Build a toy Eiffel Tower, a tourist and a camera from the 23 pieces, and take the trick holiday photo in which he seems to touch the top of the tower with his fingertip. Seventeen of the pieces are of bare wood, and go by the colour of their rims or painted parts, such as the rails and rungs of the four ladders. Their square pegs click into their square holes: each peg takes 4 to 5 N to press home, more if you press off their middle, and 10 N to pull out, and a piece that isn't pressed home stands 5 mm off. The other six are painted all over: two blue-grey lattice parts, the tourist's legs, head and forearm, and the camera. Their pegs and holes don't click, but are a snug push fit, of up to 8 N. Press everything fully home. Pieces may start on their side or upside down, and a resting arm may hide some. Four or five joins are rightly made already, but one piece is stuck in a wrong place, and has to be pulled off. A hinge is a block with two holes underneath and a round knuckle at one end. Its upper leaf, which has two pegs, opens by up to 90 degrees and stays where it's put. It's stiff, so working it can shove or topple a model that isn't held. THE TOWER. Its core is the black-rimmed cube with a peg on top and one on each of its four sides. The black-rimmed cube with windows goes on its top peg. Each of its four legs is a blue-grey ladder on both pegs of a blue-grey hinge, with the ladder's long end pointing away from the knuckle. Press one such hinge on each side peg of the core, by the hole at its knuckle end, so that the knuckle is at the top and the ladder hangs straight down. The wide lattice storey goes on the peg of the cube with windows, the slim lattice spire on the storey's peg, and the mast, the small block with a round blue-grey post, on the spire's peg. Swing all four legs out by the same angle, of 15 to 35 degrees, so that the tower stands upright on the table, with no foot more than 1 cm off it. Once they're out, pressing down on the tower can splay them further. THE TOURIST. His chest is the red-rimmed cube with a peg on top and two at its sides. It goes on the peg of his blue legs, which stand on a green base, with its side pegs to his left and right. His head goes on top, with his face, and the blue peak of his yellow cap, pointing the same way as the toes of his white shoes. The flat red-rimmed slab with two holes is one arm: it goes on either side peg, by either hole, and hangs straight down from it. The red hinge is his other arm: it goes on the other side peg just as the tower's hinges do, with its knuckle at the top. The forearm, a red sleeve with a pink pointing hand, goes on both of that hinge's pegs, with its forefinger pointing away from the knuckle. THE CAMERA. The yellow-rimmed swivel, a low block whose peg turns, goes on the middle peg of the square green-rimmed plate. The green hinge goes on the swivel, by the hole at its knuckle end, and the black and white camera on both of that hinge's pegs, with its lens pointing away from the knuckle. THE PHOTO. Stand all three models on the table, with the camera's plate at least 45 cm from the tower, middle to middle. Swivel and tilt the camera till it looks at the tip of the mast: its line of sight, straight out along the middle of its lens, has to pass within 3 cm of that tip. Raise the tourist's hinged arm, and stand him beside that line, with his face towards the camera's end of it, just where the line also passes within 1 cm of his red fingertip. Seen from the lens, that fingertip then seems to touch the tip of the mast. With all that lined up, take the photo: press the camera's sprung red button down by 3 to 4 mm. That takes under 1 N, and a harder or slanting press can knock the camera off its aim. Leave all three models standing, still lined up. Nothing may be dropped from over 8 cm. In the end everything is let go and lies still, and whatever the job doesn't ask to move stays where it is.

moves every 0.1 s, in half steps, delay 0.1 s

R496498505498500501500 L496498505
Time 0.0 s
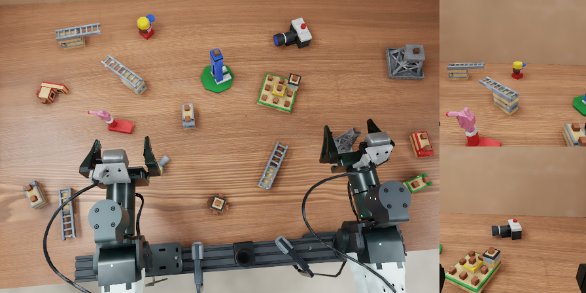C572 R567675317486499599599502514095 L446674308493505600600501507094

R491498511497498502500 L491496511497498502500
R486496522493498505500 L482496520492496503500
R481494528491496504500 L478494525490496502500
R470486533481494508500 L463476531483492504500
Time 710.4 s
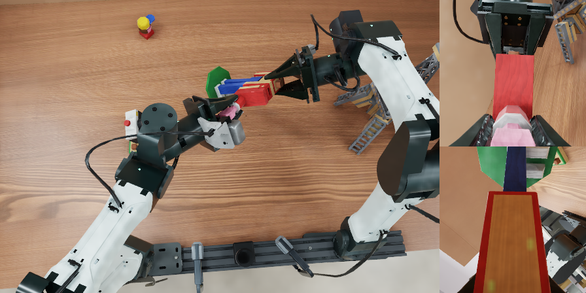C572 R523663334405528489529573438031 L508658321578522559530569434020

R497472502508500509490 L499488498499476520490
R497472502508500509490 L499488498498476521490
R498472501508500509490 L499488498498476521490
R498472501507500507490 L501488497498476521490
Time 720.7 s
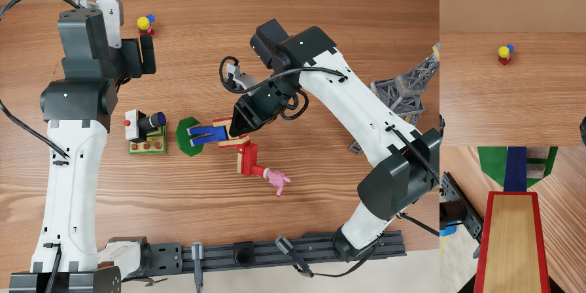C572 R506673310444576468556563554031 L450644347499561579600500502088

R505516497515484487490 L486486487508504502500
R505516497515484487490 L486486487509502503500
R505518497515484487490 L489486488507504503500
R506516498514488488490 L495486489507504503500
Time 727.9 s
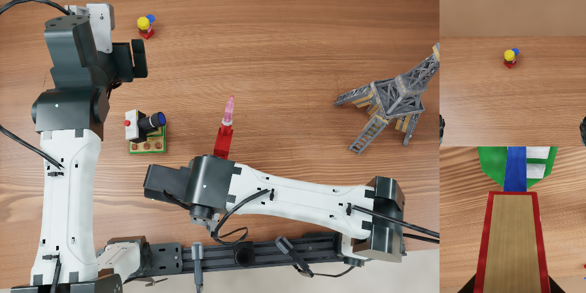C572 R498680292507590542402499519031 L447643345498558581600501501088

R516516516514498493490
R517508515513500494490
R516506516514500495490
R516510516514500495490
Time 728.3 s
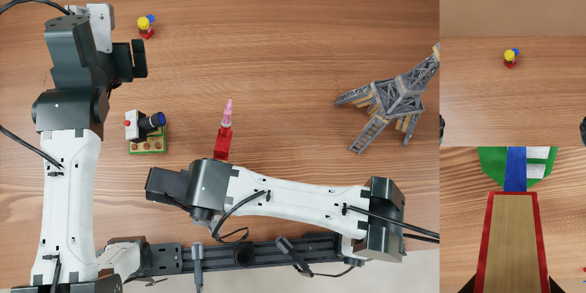C572 R498683292507590543402499518031 L447643345498558581600501501088

R517514517514500495490
R519510516513500494490
R519502516513500494490
R516498516512502496490
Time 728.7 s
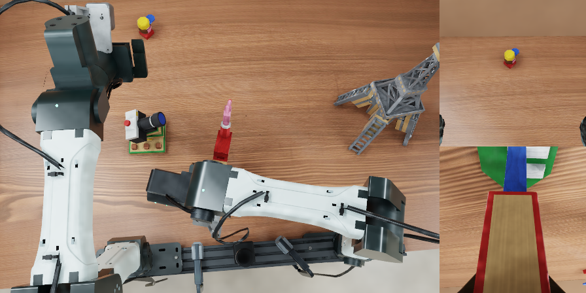C572 R498685292507590543402499518031 L447643345498558581600501501088

R516498516512502496490
R516498516512502496490
R516498516512502496490
R516498516512502496490
R516498516512502496490
R515496514511502495490
R510496510508502497490
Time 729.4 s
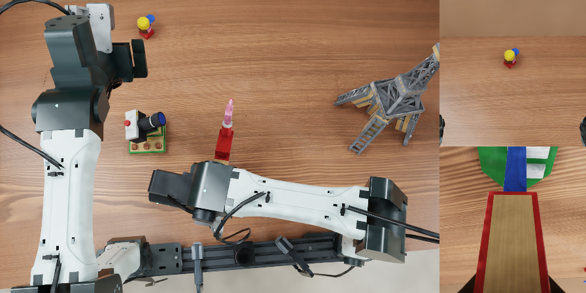C572 R500684293508588546402500518031 L447643345498558581600501501088

R506498508
R505500504
R505500504
R505500504
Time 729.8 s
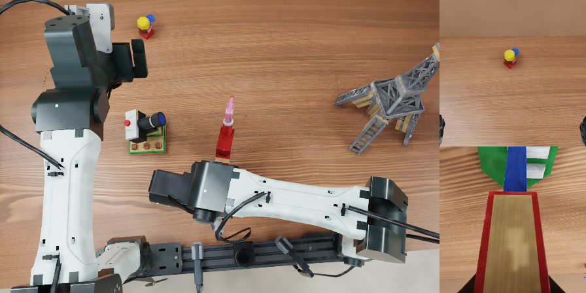C572 R500684293508588547402500518031 L447643345498558581600501501088

R505500504
R505500504
R505500504
R504500502
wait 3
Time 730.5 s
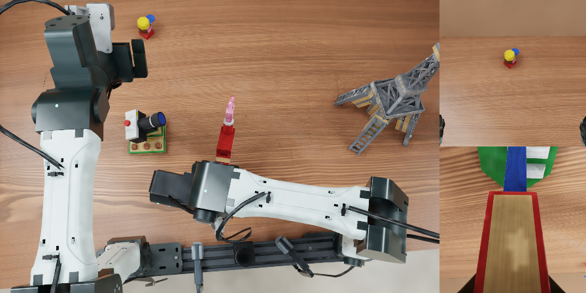C572 R500684294509587548402500518031 L447643345498558581600501501088

R508502504501502497490
R512504506501504497490
R513506508501506497490
R514506510501506494490
R514506510501508494490
R512506511501506497490
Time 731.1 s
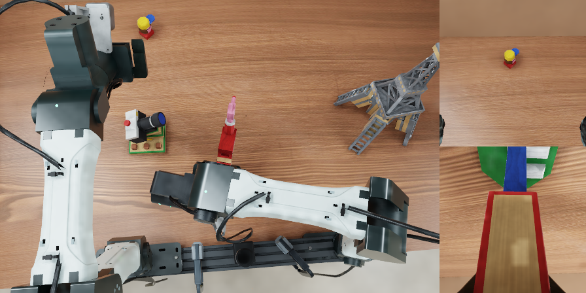C572 R501685294511587548402502518031 L447643345498558581600501501088

R508506509501506497490
R506506505
R503502505
R503504505
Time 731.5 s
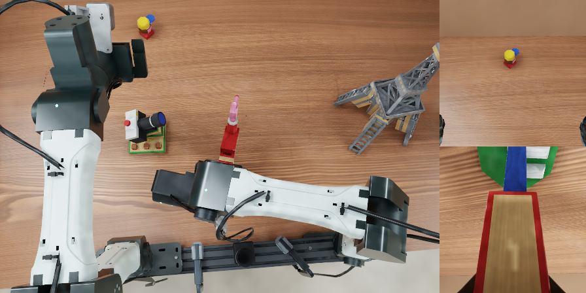C572 R502685294512587548402502520031 L447643345498558581600501501088

R503504505
R503504505
R503504505
R503504505
R502504503
R502504503
hold
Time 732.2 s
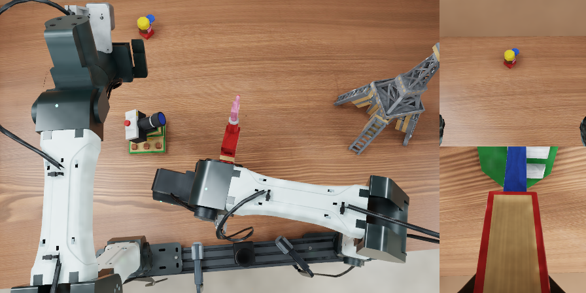C572 R502685295512587548402502521031 L447643345498558581600501501088

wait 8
R497504499
R497506499
R497510499
R497512499
R497514499
R497514499
R496512501
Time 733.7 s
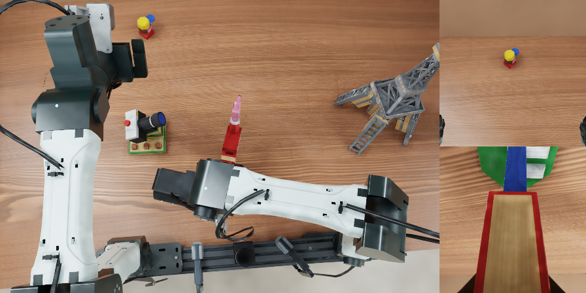C572 R503686295513587548402503521031 L447643345498558581600501501088

R497512499
R497510499
R497508499
R496506501
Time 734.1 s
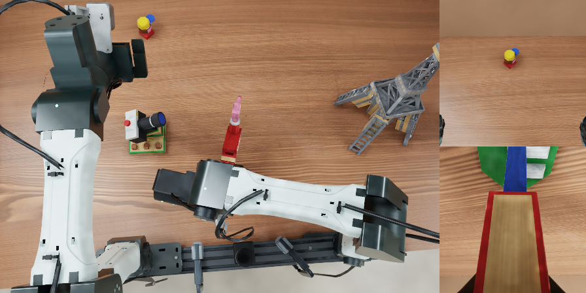C572 R503687295514587548402504521031 L447643345498558581600501501088

R496506501
R497506499
R497506499
R497504499
R497504499
R497504499
R497504499
R497504499
R497504499
hold
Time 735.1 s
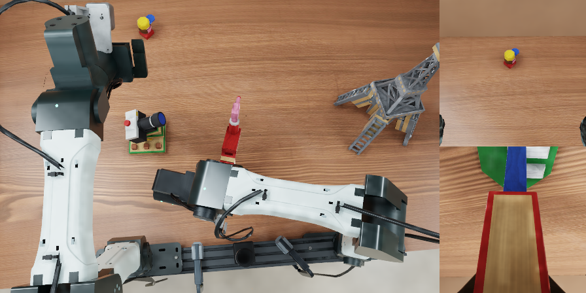C572 R503687295513587548402503521031 L447643345498558581600501501088

hold
hold
hold
R500500500500500500538
R500500500501502502538
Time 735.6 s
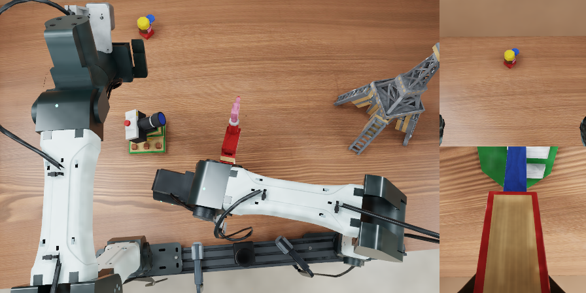C572 R503687295513587548402503521045 L447643345498558581600501501088

R494484487499500503523 L497510509500504500500
R489468474499498503500 L495520518498508501500
R484454467 L492540535497514502500
R475446461497498507500 L494564548492520503500
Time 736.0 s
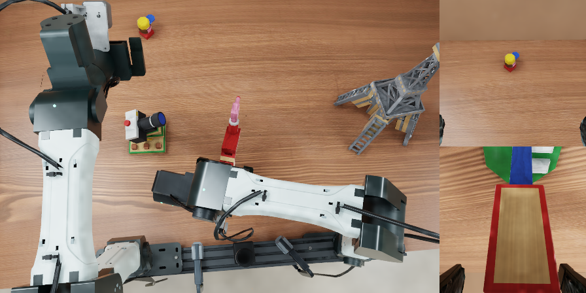C572 R503684294515586550402504522068 L446642348500556583600501500088

R478454464496500508500 L493586556487526502500
R481462469495500506500 L495598557485530503500
R485472474495500506500 L499588547487528502500
R486482476493500505500 L500586546490530502493
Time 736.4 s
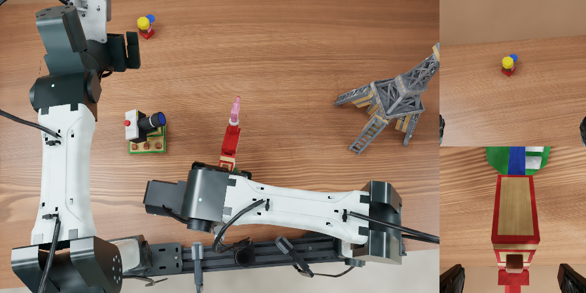C572 R502677290514585550402503522068 L443652357508559580599501489088

R488488479493500505500 L498582550494532502493
R489490481493498505500 L498580550494530502500
R493494486492498503500 L499582552493530500500
R496498491494500502500 L500572556497532499500
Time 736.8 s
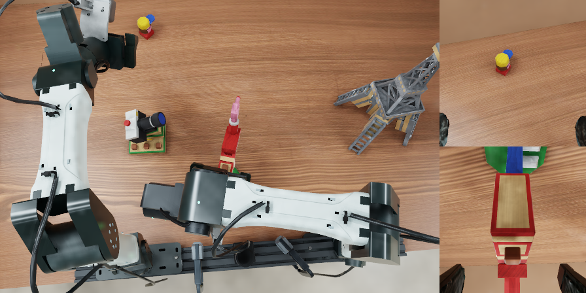C572 R501676290514585550402503522068 L441663365517561577597501477082

R497500492 L498560553502530499500
R497500492 L498564553502530499493
R497500492 L497566556503532498493
R499500491 L498562553503530498500
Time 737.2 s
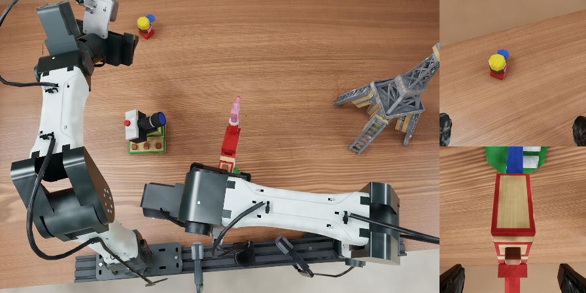C572 R501676290514585550402503522068 L439672374528560575594500465075

R499500491 L496568551503530498500
R497500492 L497568556506530498500
R497500492 L498564553506528498500
R497500492 L498572550505528497492
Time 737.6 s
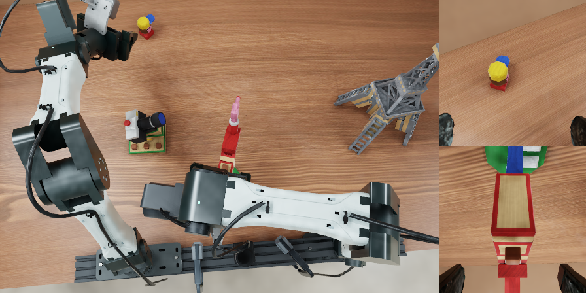C572 R501676290514585550402503522068 L437682383537558572589500454075

R497500492 L498574550507530495492
R497498492 L499570547508528494500
R497496495 L496572544508526494500
R498496497 L498564540508524494500
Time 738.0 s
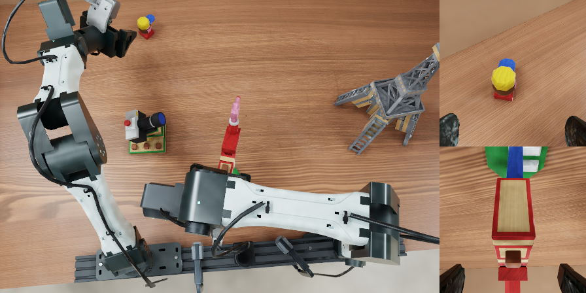C572 R501677289514586549403503522068 L435691392546555569583500445068

R498496497 L499558537508522494500
R499498498 L504548527507520495500
R499496498 L511544519502516496500
L517542515501512497500
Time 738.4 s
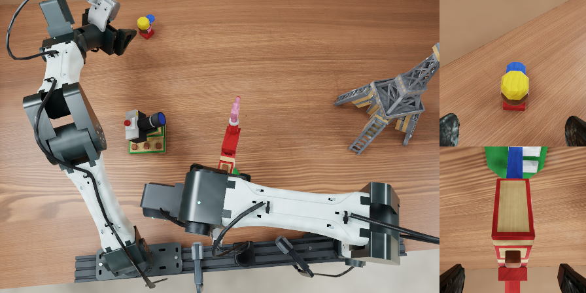C572 R501677289513586548403503522068 L433696398552551568579502438068

R499496498 L519542514499510496500
R499496498 L521544512499510496500
R499496498 L524542513498510497500
R497496499 L524538510498508497500
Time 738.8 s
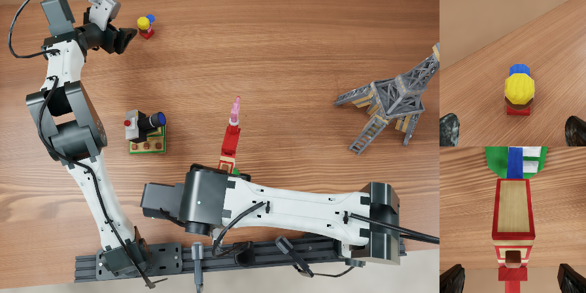C572 R501676289513587548403503522068 L433698400554550568578502437068

L525536507498508497500
L527538508498506497500
L530540508498506497500
L528540505495506496500
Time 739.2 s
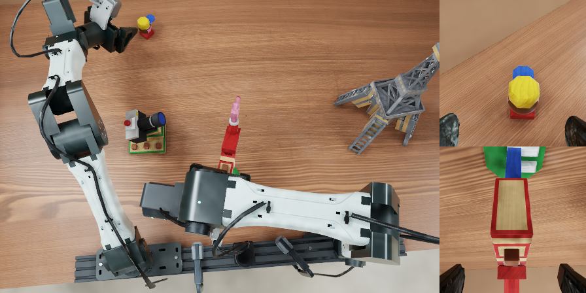C572 R501676289513587548403502522068 L434699402554549568577504437068

L523538501492506496500
L517534500492504496500
L516534499495504496500
L516536499495504496500
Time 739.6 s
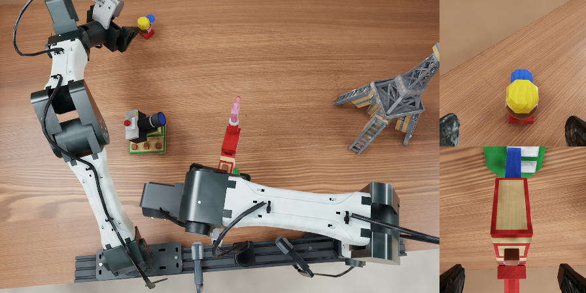C572 R501676289513587548403502522068 L435699402554549568577503436068

L518536497495504496500
L518536497492504496500
L517538496492504496500
L518536497492504496500
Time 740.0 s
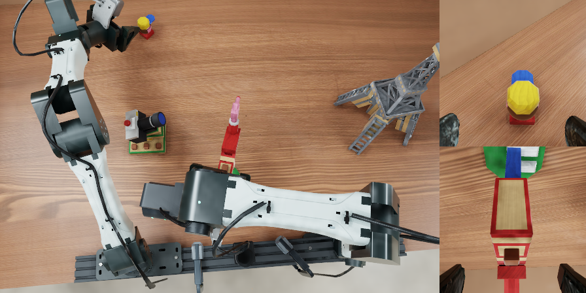C572 R501676289513587548403502522068 L435699402554549568577504436068

L518536497492504496500
L518536497492504496500
L518538497492504496500
L518538497492504496500
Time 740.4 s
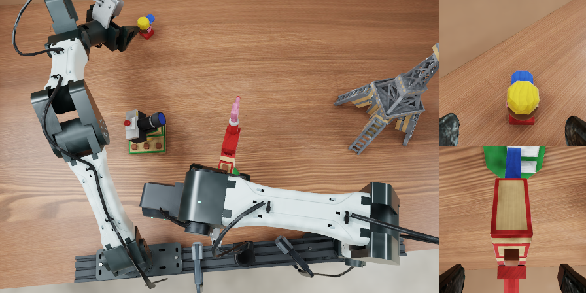C572 R501676289513587548402502522068 L435699403554549568577504436068

L500500500500500500500
hold
L506502501
L507502500
L506502501
L503500501
L500500500
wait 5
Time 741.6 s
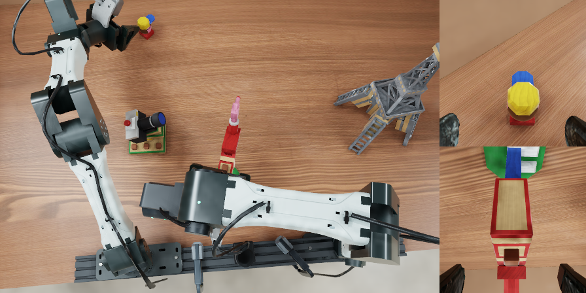C572 R501676289513587548402502522068 L435698403554549568577504436068

L502504499
L502504499
L502504499
L502504499
L502504499
L502504499
L502504499
L502504499
L502504499
L502504499
L500504500
L500504500
L500504500
L500504500
L500506500
L500504500
L500504500
L500506500
L500504500
L500504500
L500504500
L500504500
L500504500
L500506500
L500504500
L500504500
L497508495
L493512490
L493512490
L498518487496500498500
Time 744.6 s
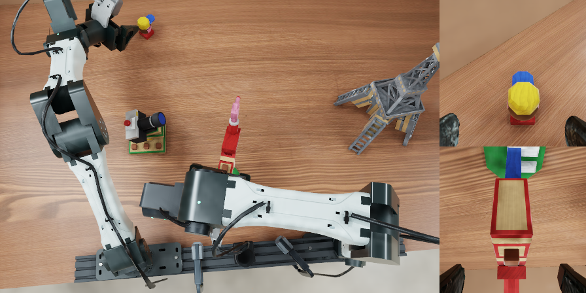C572 R501676289513587548402502522068 L433698402554549568577504436068

L503524483493500497500
L505524482493500497500
L505522482494500499500
L503518483
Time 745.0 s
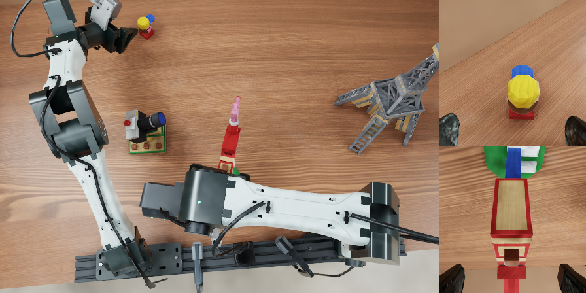C572 R501676289513587548402502522068 L434701401555550567577502436068

L503512486
L503504491
L502500492
L503498493
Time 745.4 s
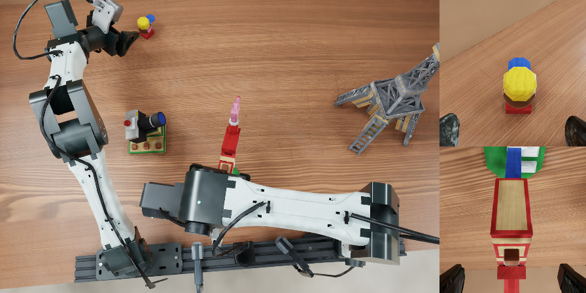C572 R501676289513587548402502522068 L434702400555550567577501436068

L503498493
L503498493
L503498493
L502498492
L501496494
L501490497
L502486499
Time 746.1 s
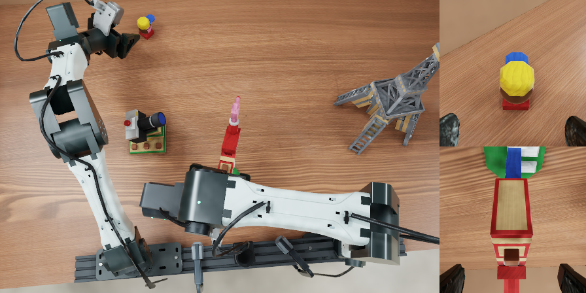C572 R501676289513587548402502522068 L434704400555551566577500436068

L502486499
L501486497
L512498514
L525508529
L525508529
L528520534
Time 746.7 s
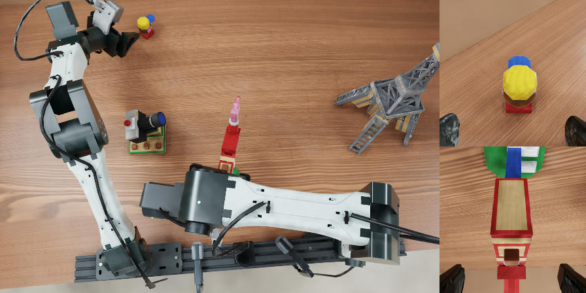C572 R501676289513587548402502522068 L435702402555549568576504435068

L533534533493496500500
L527538528493494500500
L523536526493494500500
L517532525494494499500
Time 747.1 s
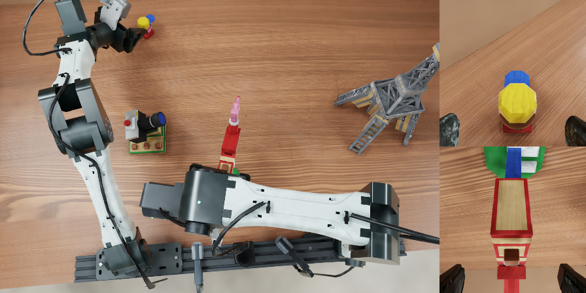C572 R501676289513587548402502522068 L439704405556549567576503435068

L515530526494494499500
L515532521494494499500
L516530520496496501500
L516528520
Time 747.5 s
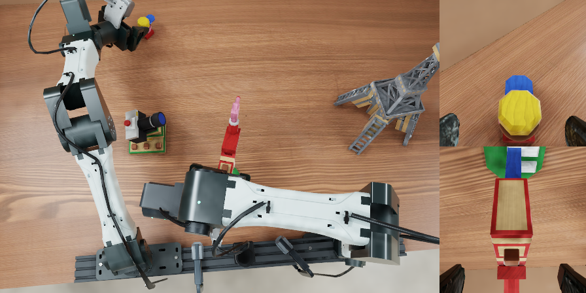C572 R501676289513587548402502522068 L440706407555549567576503435068

L516528520
L513526515494496499500
L512526511494496499500
L510522508495498496500
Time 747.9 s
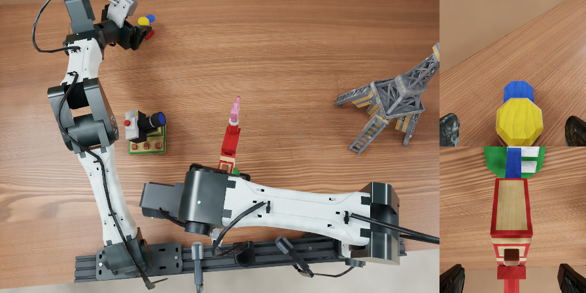C572 R501676289513587548402502522068 L441707409555549567576503435068

L510522508494498499500
L510520508
L509520506
L511522505
